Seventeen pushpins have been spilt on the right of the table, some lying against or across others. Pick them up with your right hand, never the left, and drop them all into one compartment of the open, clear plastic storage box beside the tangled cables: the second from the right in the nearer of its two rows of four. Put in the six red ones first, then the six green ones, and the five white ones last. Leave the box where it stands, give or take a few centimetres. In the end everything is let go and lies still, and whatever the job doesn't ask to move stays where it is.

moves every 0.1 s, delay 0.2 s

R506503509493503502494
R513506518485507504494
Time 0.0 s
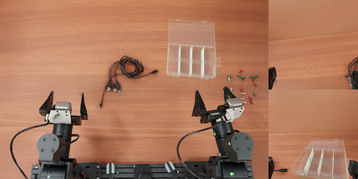C573 R556669303486504599598516513094 L442678301500508600599516498093

R517504523481509506490
R521489525484512507493
R523482527486513507491
R524485528486513507493
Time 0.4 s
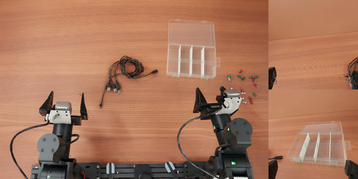C573 R559678309491529595598522503081 L442678301500508600599516498093

R525490527485513507490
R525491527484513506493
R524490528485513506491
R525489529486513506494
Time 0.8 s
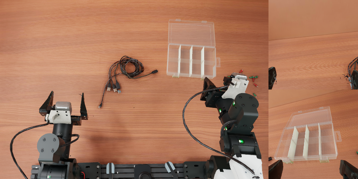C573 R565680316498549587596526488070 L442678301500508600599516498093

R526490528485514506491
R526491529485514505493
R527492530486513505490
R528494529486513504493
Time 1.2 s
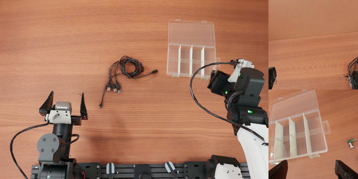C573 R571684323503571571591526469058 L442678301500508600599516498093

R528496528485513504491
R528497527485513504493
R529499527485514504490
R529501526485514503493
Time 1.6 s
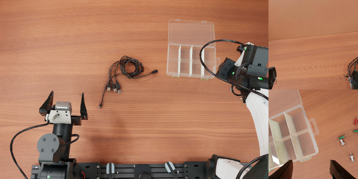C573 R578688330505586550586522453045 L442678301500508600599516498093

R530504524484513503491
R530506523484513503494
R531508520484513503491
R531510518484513502493
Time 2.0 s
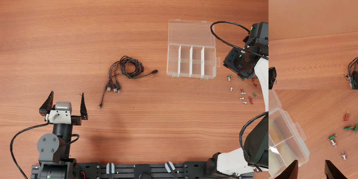C573 R586693335504597526578513439033 L442678301500508600599516498093

R530511515486512502490
R527510513488511501493
R523508510490509500500
R517503509495507499500
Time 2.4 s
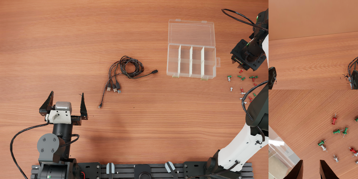C573 R593699338500600503570502429020 L442678301500508600599516498093

R515502508499505498500
R514501506501503497500
R515503505501502497500
R514504504501502497500
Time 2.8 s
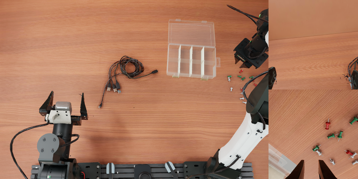C573 R597702339498600495566498425019 L442678301500508600599516498093

R514506503
R514507503
R512508502
R510508500
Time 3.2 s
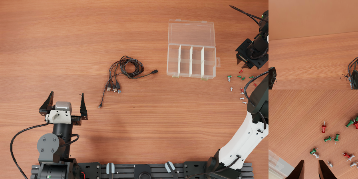C573 R599702339498600496565498424019 L442678301500508600599516498093

R508507500
R507506500
R506506500
R506506500
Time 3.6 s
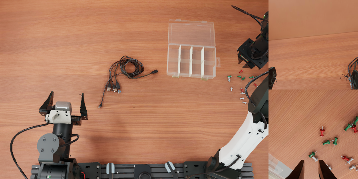C573 R600703339499600496565498424019 L442678301500508600599516498093

R506506500
R505505499
R504502499
hold
hold
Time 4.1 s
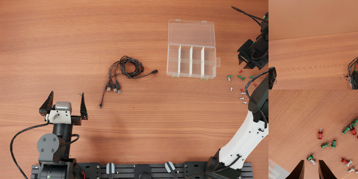C573 R602704339500600496565497424019 L442678301500508600599516498093

hold
hold
R508501501
R517501501
R516500501
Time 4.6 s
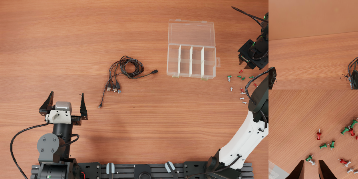C573 R602704339500600495565496424019 L442678301500508600599516498093

R510502504
R503503507503499500500
R500506507
R498509504
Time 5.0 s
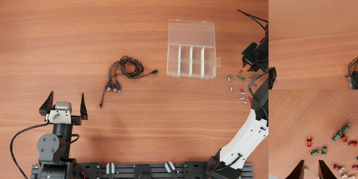C573 R607707338500600495564496424019 L442678301500508600599516498093

R497511500
R497511499
R497510499
R497510500
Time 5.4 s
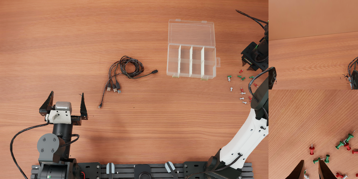C573 R607710339501600496565497424019 L442678301500508600599516498093

R497509500
R496506499
R496503499
R497501500
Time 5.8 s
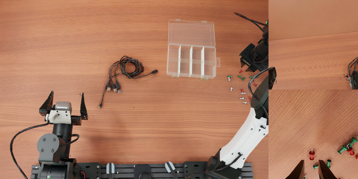C573 R607713339501600496565496424019 L442678301500508600599516498093

R497501500
R497501500
R497501500
R497500501
R497500501
R498500501
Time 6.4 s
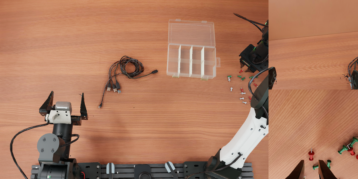C573 R607713339500600495565496424019 L442678301500508600599516498093

hold
R499505500
R499510500
R499512500
R499510499
R499508499
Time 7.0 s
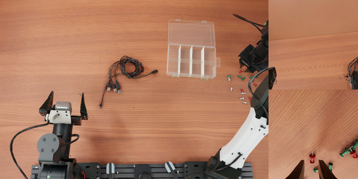C573 R607715339500600496565497424019 L442678301500508600599516498093

R500507500
R500508500
R500510499
R499508499
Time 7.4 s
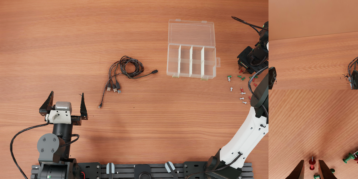C573 R607717339500600496565497424019 L442678301500508600599516498093

R499505499
R499505499
R499505498
R499505498
R499505498
R499505498
R499505498
R499505498
R499505498
R499505498
R499505498
R499505498
R499505498
R499504498
R499502498
R499502498499500500482
R499502498499500500482
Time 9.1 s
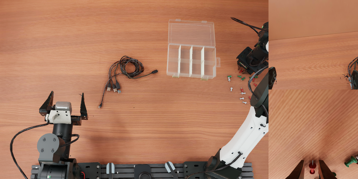C573 R607718339500600496565497424018 L442678301500508600599516498093

R500502497499500499495
R500503497499500499495
R500502497498500499495
R504480506
R509458514
R512460520
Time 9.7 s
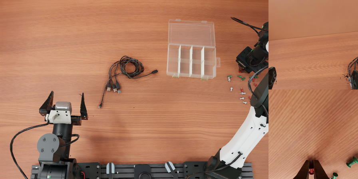C573 R606718339499600496565497424007 L442678301500508600599516498093

R512470522507500496495
R506485509504500497495
R504490504
R504490504
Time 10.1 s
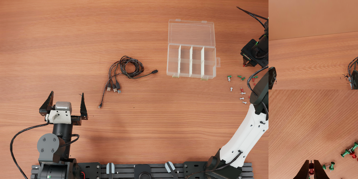C573 R608711343498600495565497424007 L442678301500508600599516498093

R503490504
R503490505
R504491504
R503494503
R502496501
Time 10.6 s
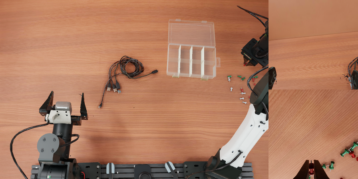C573 R608709344499600496565497424007 L442678301500508600599516498093

R501497500
R501497500
R500497501
R500497501
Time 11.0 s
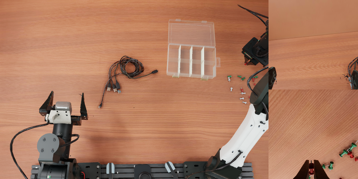C573 R609709344500600496565497424007 L442678301500508600599516498093

R500498501
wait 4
R487494494500495500495
R474489488500489500495
R464485482500486500495
R458486484501483500495
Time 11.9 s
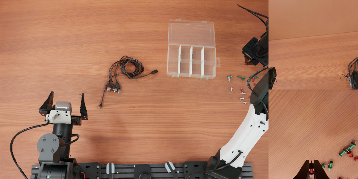C573 R608708343500600495566496425007 L442678301500508600599516498093

R457490483501482500495
R459495482499483501495
R458499482499483501495
R457501484499483500495
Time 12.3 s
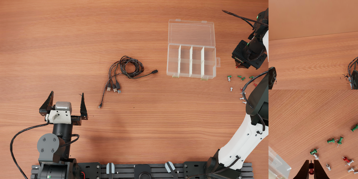C573 R593703337501600496579497439007 L442678301500508600599516498093

R456502484499483500495
R456502487500483500495
R456503489500484500495
R457503491499485501495
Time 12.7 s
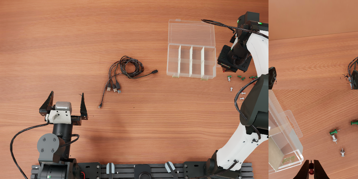C573 R581702334501600496588497453007 L442678301500508600599516498093

R459504500499484501495
R462505510499484500495
R465506515499484500495
R476513519499482500495
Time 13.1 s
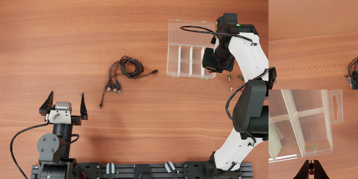C573 R567702334502600497595497469007 L442678301500508600599516498093

R487523516497479500495
R495532508496484500495
R497536503496490500495
R497528500497495500514
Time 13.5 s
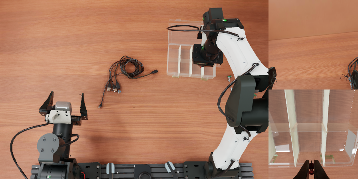C573 R559703340502600499599497486007 L442678301500508600599516498093

R497523493495497500512
R497520490495498500508
R498519491495498500500
R497519490495499500500
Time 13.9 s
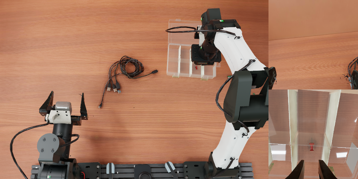C573 R559707342502600501600498492019 L442678301500508600599516498093

R497518491495499500500
R499494498495492500500
R502468507497486500500
R516464510502483501500
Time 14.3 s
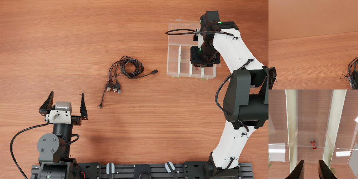C573 R559709341503600498600497493019 L442678301500508600599516498093

R530472509507483501500
R539485495503484501500
R545485489503485501500
R544484486503484501500
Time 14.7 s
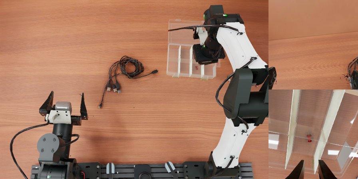C573 R564705341503600494599498510019 L442678301500508600599516498093

R541483486504483501500
R541485487505482500500
R541487487505482500500
R541489488504483500500
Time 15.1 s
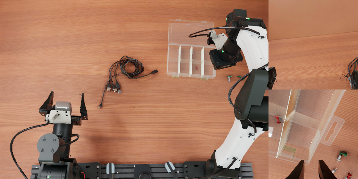C573 R578704335502600493597500524019 L442678301500508600599516498093

R541489488504481500500
R541489488504478500500
R542490486504478500500
R543491486505479500500
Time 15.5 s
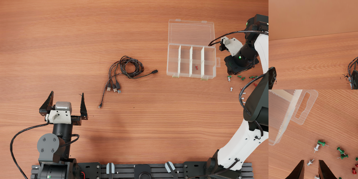C573 R591705331501600493592502540019 L442678301500508600599516498093

R542492486505481500500
R541493486504482499500
R539493488504483499500
R535495489503484500500
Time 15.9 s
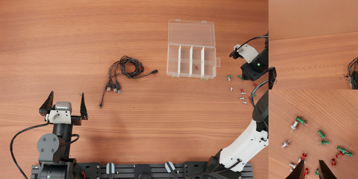C573 R603706326501600495584502554019 L442678301500508600599516498093

R529495492503487500500
R519502499503491499500
R511507504503494499500
R506511504501497500500
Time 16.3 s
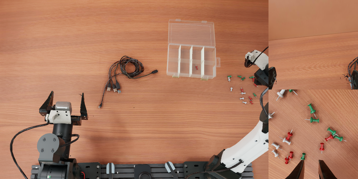C573 R613706322501600497576501565019 L442678301500508600599516498093

R503513500
R502513499
R502512499
R502511498
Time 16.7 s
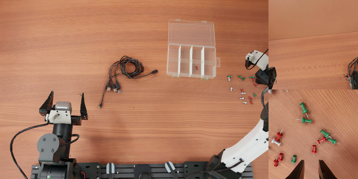C573 R614708323502600499573499568019 L442678301500508600599516498093

R501511498
R501511497
R501508497
R501505497
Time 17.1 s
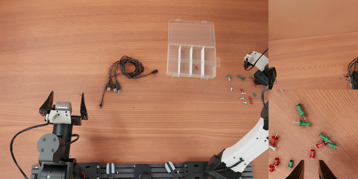C573 R615712324502600499573499568019 L442678301500508600599516498093

R501503497
R501503498
R501503498
R501503498
R501502498
R502502498
